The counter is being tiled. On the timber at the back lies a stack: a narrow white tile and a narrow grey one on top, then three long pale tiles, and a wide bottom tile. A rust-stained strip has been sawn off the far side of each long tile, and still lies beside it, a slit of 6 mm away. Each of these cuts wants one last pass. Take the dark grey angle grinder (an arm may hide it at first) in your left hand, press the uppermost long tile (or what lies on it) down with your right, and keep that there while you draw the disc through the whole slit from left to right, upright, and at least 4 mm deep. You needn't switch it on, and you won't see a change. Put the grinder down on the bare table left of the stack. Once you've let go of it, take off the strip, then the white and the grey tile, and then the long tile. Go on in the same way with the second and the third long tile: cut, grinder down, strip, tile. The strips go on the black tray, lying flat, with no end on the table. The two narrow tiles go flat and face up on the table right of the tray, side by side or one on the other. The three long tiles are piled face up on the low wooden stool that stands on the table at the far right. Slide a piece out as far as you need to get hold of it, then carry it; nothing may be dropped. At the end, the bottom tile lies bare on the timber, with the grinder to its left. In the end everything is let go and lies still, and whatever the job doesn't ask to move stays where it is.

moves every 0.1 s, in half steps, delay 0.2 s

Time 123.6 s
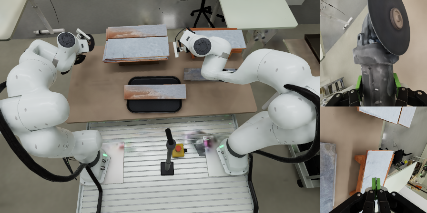C565 R542710451502571570476432569004e606629317 L363724449467582547579551465062e396630311

R429522512498482509500 L503438568492532500490
R429526514496482507500 L502444566494532500490
R429524514496482507500 L503446563496532499490
R427524514496480509500 L509456560502532499490
R429524514498480509500 L513466559506534500490
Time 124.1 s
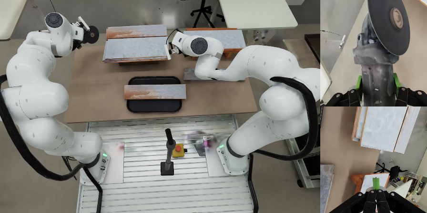C565 R524714453485572568469432566000e601630325 L365715464481586547563548439062e394631321

R432526515498482509500 L518480555513534501490
R430524516498482507500 L517486553515536500490
R429524514496482507500 L517488553516536499490
R431522513496482509500 L520484555516536499490
R441524513498484507500 L522484556516536499490
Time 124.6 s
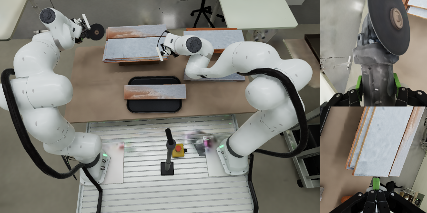C565 R507719455471571563463430561000e593632334 L369714476494584554542551425062e394633329

R451526512498486507500 L524484556516536499490
R470526511499492504500 L520482555516536498490
R485524506 L516480549516532498490
R497518505 L510476535512520499490
R499514504 L510474528512516499490
